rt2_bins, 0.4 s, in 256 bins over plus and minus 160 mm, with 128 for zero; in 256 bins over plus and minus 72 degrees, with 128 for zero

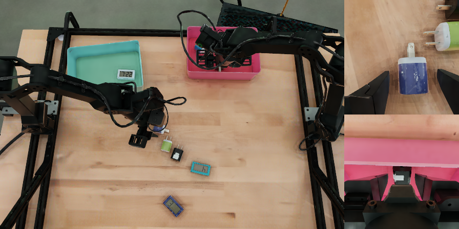R 244 -137 32, 35 -1 -94, -2 100 -2, 47. L -2 78 24, -14 -48 -87, -96 27 0, 49. Camera -224 27 899, 29 0 -96, 2 -100 0

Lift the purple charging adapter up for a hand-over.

0 101 142 176 149 133 131 83 128 127 125 128 128 128 255
